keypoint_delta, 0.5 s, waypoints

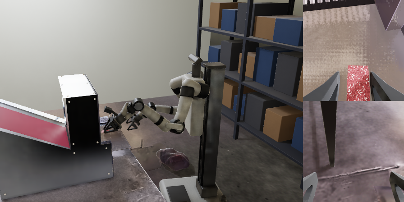R -186 988 2129, -76 65 -1, -18 -20 96, 89. L -265 741 1539, -79 60 -15, -19 0 98, 37. Base. Camera 891, 0 34 94, 100 0 0

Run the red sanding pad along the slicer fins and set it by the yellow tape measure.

R500500500499499504501501496 L501504502504502479496502524 B500500500
